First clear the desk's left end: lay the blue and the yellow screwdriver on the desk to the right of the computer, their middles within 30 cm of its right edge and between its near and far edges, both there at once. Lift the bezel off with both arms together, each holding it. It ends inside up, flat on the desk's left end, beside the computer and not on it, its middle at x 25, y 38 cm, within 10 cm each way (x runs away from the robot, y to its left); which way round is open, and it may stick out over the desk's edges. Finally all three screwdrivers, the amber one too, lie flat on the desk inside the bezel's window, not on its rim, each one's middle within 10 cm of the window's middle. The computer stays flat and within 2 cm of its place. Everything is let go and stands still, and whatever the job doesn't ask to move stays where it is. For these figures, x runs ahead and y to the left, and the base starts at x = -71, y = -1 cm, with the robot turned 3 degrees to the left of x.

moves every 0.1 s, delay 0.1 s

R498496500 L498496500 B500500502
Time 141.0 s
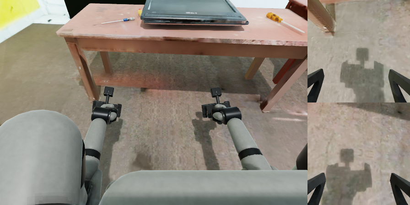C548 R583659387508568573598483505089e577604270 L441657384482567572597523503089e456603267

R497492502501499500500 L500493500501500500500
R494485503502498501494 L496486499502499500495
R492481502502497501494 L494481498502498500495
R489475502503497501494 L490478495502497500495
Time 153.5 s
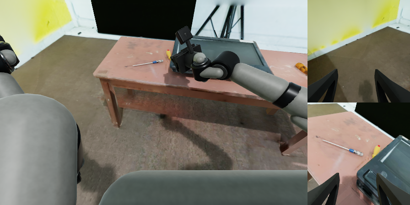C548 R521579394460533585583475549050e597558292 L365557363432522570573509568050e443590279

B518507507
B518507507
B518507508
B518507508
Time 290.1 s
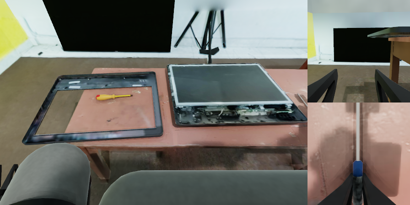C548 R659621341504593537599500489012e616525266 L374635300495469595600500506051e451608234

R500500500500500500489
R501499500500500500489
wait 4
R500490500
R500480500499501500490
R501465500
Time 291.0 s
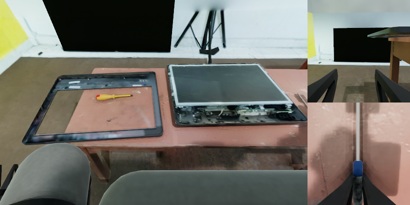C548 R659619341505593537599500488013e616523265 L374635300495469595600500506051e451608234

R501456500
R502453500
R503454499
R501459500
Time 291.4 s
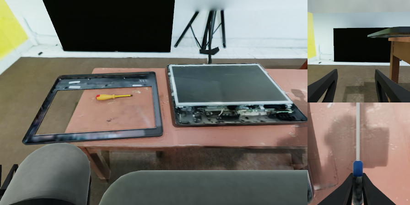C548 R659603341505593536599500488013e615517261 L374635300495469595600500506051e451608234

R501463501
R502475500
R501483500
R500492498
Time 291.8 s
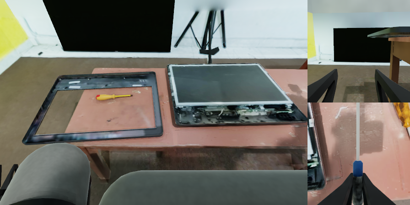C548 R659593342505593537599500488013e614514259 L374635300495469595600500506051e451608234

R501495498
R501496498
R501496498
R501496499
R500497499
R500497499
R500497499
R501497499
R501497499
R501497499
R501497499
R501497499
R500497499
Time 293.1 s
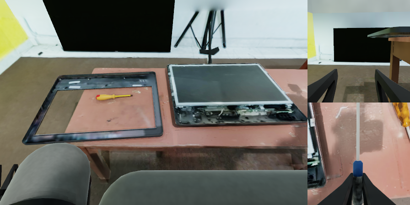C548 R660592341505593537599500488013e614513259 L374635300495469595600500506051e451608234

hold
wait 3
R496500504500499500490e500500502
R486503513500495501490e499502508
R469507527500490502490e498505516
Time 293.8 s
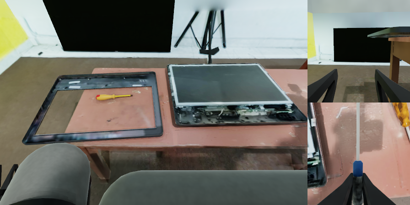C548 R659591342505593537599499489013e614514260 L374635300495469595600500506051e451608234

R449512542500485503490e496508525
R431515551499480504490e493511533
R414515556499476504490e488511539
R399512558500473504490e483511543
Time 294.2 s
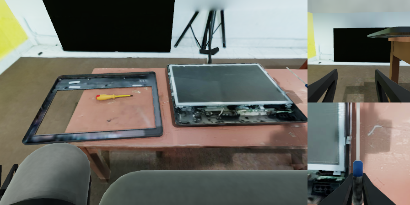C548 R635596360491593536599504514013e611517270 L374635300495469595600500506051e451608234

R385509556500470504490e477511545
R374509548499469503490e472511547
R363506539500467502490e465510547
R357501528501465502490e459508544
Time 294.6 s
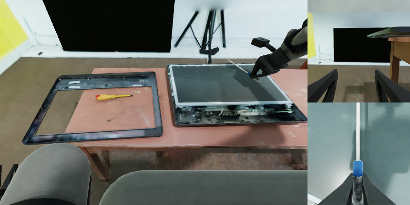C548 R594599379476592530587507548013e603521285 L374635300495469595600500506051e451608234

R355497516501465502490e454506541
R357495503501466501490e449504537
R359493490502466500490e446503532
R368491479502467499490e446501526
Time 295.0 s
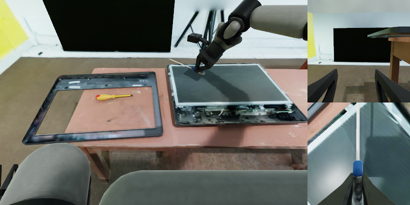C548 R531597384463591515551507586013e582523302 L374635300495469595600500506051e451608234

R379490469502469498490e446500520
R390490463503472498490e449499514
R405492459502475498490e453498509
R422494460502479498490e459498505
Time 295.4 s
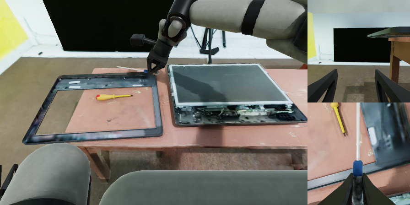C548 R491592373460592505518503598013e565523308 L374635300495469595600500506051e451608234

R440496465502483499490e467498502
R457497473501487499490e476498501
R474499482501492499490e484499500
R489501492501497499490e493500500
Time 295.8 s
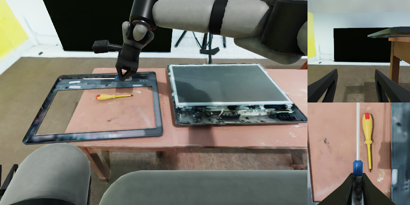C548 R469590361461592498497501600013e553523309 L374635300495469595600500506051e451608234

R497502498
R499502498
R498501498
R498502498
R499502499
R499502499
R499502499
R499502499
R499502499
R499502499
hold
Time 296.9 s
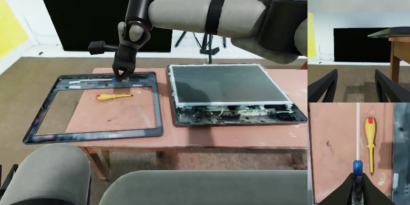C548 R467590358462592498495500600013e551523307 L373635298495469595600500506051e450609232

hold
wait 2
R498512498
R497525498
R496535495
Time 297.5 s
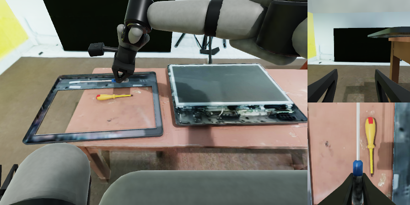C548 R466593357462593499495500600013e551524307 L373635298495469595600500506051e450609232

R496536496
R496527498
R497525498
R497526499
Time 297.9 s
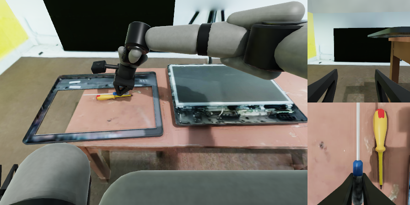C548 R465606355463593498495500600013e550532309 L373635298495469595600500506051e450609232

R498525500
R500523499
R499515501
R499512501
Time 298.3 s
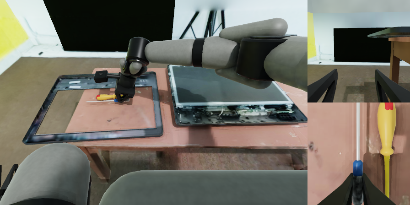C548 R465617355463593498495500600013e548537309 L373635298495469595600500506051e450609232

R499509501
R500507500
R500505500
R500504501
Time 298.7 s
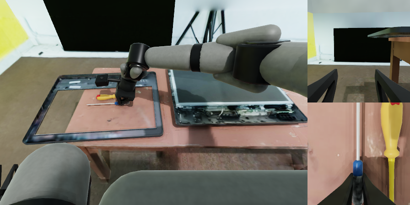C548 R464619355463593498495500600013e548539309 L373635298495469595600500506051e450609232

R500503501500500500519
R500501501500500500519
R500500501500500501515
hold
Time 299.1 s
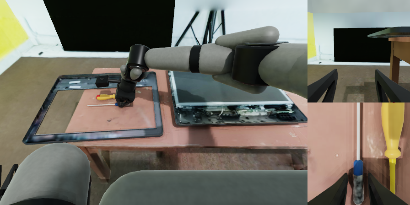C548 R464620355462593498495500600029e547540309 L373635298495469595600500506051e450609232

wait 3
R500489500
R500479500
R501465501
R501454502
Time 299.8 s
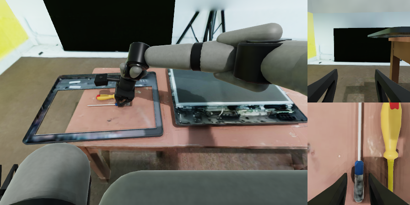C548 R464616355462592498494500600029e548537309 L373635298495469595600500506051e450609232

R501448502
R502449501
R502451500
R502454500
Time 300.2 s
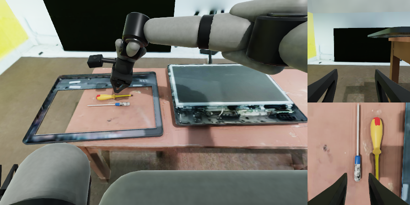C548 R464595356462592498494499600029e550526308 L373635298495469595600500506051e450609232

R501461500
R501467500
R501478498
R501484498
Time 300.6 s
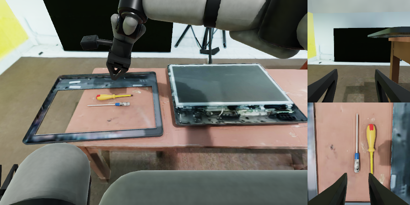C548 R464583356462592499494499600029e550519306 L373635298495469595600500506051e450609232

R501491498
R501494498
R500496498
R500497498
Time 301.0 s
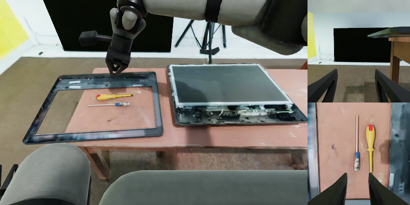C548 R464582356462592499494499600029e550518306 L373635298495469595600500506051e450609232

R500497498
R500497498
R500496498
R500497498
R500497498
R500496498
R500496498
R500497498
R500497498
R500497498
R500496498
R500497498
R500497499
R500497499
R500497499
R500497499
R500497499
R500497499
R500498499
R500498499
R500498499
R500498500 B504497500
R500498500 B507494501
R500498500 B511490501
R500498500 B513488501
R500498500 B514487501
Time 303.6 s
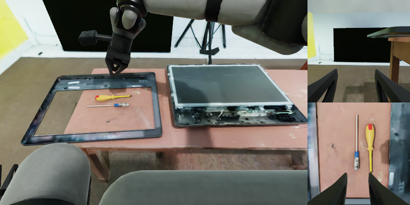C548 R465581359462592498494500600029e551518309 L375635300495469595600500506051e452608235

B514487501
B514488501
B514488501
B514488502
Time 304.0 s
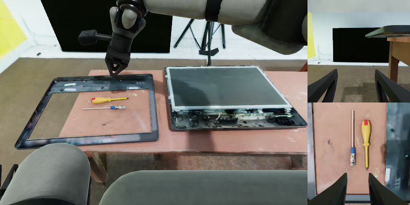C548 R464579356462592498495500600029e550515305 L374632298495469595600500505051e451606232

B514487502
B514487502
B510490501
B507494500
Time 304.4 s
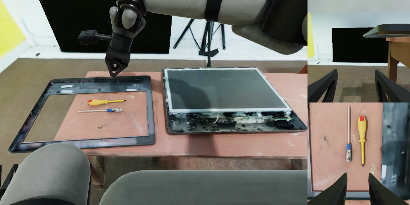C548 R467579356462592498494500600029e553515306 L376632298495469595600500506051e453606232

hold
hold
hold
hold
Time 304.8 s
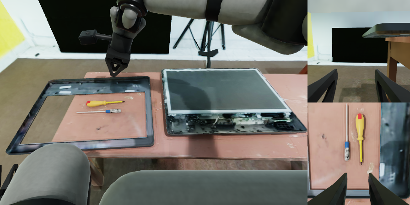C548 R464583356462592498494500600029e551520306 L374637298495469595600500506051e451611232

R501498502500501501500e501500500
R505495509499503503500e506503502
R512491521498506507500e514509504
R522491533497510511500e522516506
R535493545496514513500e530521506
